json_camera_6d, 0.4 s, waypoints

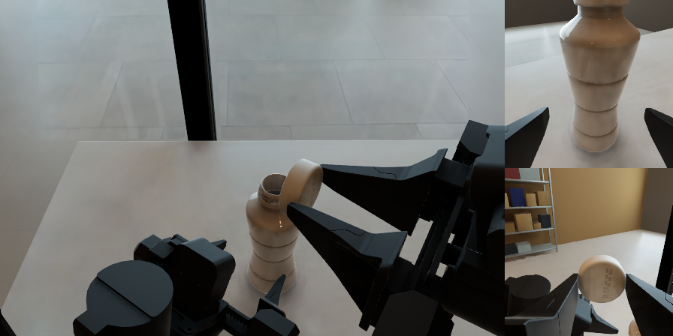R 42 20 258, -84 -36 41, 55 -57 61, 32. L -5 111 460, 54 -35 76, 82 39 -41, 79. Camera 491, 0 -72 -70
{"right": {"position": [0.042, 0.020, 0.258], "rotation": [-0.015, -0.736, -0.676, 0.550, -0.571, 0.610], "gripper": 0.032}, "left": {"position": [-0.005, 0.111, 0.460], "rotation": [0.157, -0.854, -0.497, 0.824, 0.390, -0.410], "gripper": 0.079}}

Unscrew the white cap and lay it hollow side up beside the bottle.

{"right": {"position": [0.042, 0.020, 0.258], "rotation": [-0.015, -0.737, -0.676, 0.550, -0.571, 0.610], "gripper": 0.000}, "left": {"position": [-0.001, 0.080, 0.401], "rotation": [-0.206, -0.925, -0.320, 0.750, 0.060, -0.658], "gripper": 0.079}}
